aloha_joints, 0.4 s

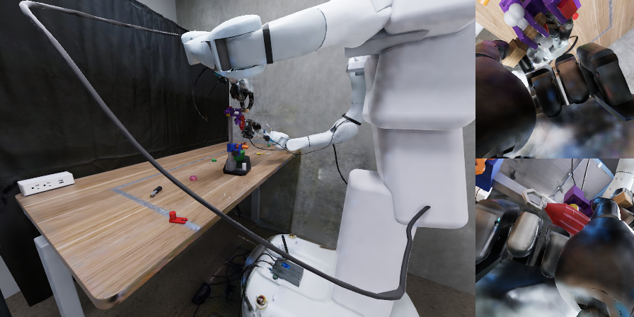R joints -60 -15 -19 -87 18 32 28, 457 49 252, -14 95 27, -99 -15 1, 43, tips -26 -135 246, -24 -190 246, -5 -143 145, 21 -137 143, 37 -147 131. L joints 0 50 45 -93 5 -73 -55, 422 79 302, 3 -8 -100, 17 -98 8, 12, tips -39 155 227, -40 179 226, -20 155 132, 0 156 130, 15 166 116. Camera 20 779 294, 52 -82 -26, -84 -54 0
[-0.004, 0.872, 0.783, -1.617, 0.082, -1.277, -0.968, 0.13, -0.039, 0.155, 0.227, -0.040, 0.179, 0.226, -0.020, 0.155, 0.132, 0.000, 0.156, 0.130, 0.015, 0.166, 0.116, -1.053, -0.267, -0.337, -1.511, 0.318, 0.559, 0.483, 0.46, -0.026, -0.135, 0.246, -0.024, -0.190, 0.246, -0.005, -0.143, 0.145, 0.021, -0.137, 0.143, 0.037, -0.147, 0.131]

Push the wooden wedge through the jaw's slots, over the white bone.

[-0.004, 0.872, 0.783, -1.617, 0.083, -1.277, -0.968, 0.00, -0.039, 0.155, 0.227, -0.040, 0.179, 0.226, -0.020, 0.155, 0.132, 0.000, 0.156, 0.130, 0.015, 0.166, 0.116, -1.050, -0.286, -0.305, -1.477, 0.366, 0.593, 0.519, 0.48, -0.026, -0.135, 0.246, -0.024, -0.189, 0.246, -0.005, -0.142, 0.145, 0.021, -0.138, 0.143, 0.037, -0.147, 0.131]
